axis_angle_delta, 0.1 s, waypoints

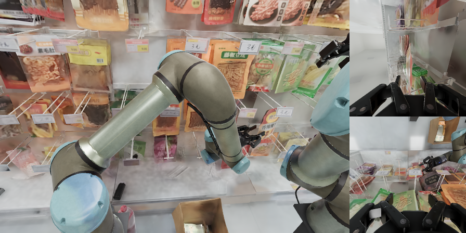R 368 -432 831, 45 0 -89, -1 100 0, 88. L 457 -323 459, 32 -91 26, 95 33 0, 53. Camera -255 203 1042, 82 -10 -57, -8 -99 6

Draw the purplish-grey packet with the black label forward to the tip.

left position: -0.3 0.8 0.5; rotation: -0.37 -0.67 0.64 0.7; gripper: 7.0
